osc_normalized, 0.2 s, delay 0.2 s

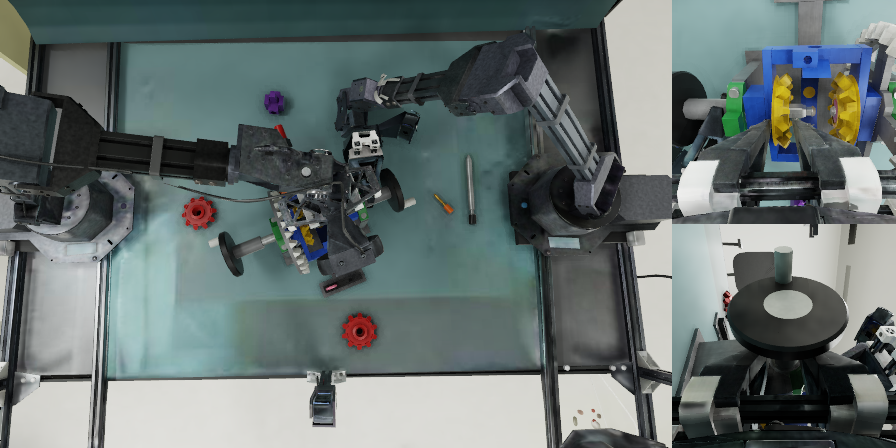R 5 -84 90, -98 -12 14, 14 2 99, 25. L -23 -19 127, 0 -10 -100, -35 93 -9, 20. Camera -161 -10 797, 16 -2 -99, -2 -100 2

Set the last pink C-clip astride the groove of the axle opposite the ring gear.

[0.000, 0.000, 0.000, 0.000, 0.000, 0.000, 0.16, 0.003, 0.006, 0.085, 0.000, 0.000, 0.000, 0.29]
